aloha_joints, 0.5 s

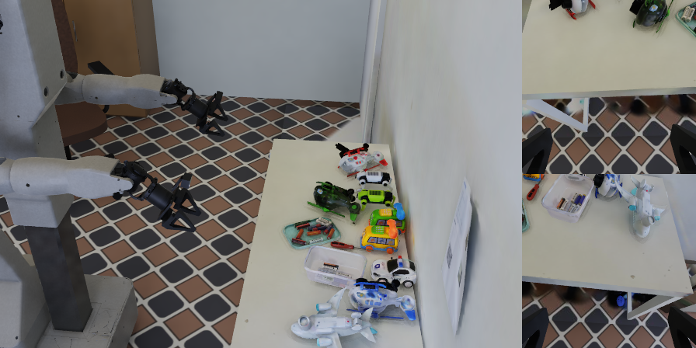R joints 6 -9 1 99 -1 -39 0, 598 -274 279, 80 -5 -60, 3 -99 13, 90. L joints -6 9 0 -97 1 41 -1, 589 295 257, 76 9 -64, 0 -99 -14, 89. Torso joints -41. Base. Camera 914 -1517 1303, -8 82 -56, 99 10 0
[-0.109, 0.154, 0.004, -1.692, 0.012, 0.717, -0.009, 0.99, 0.103, -0.151, 0.018, 1.719, -0.010, -0.688, 0.000, 1.00, -0.041, 0.000, 0.000, 0.000]

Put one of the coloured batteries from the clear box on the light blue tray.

[-0.109, 0.154, 0.004, -1.692, 0.012, 0.717, -0.009, 0.99, 0.103, -0.151, 0.018, 1.719, -0.010, -0.688, 0.000, 0.99, -0.041, 0.022, -0.010, -0.003]
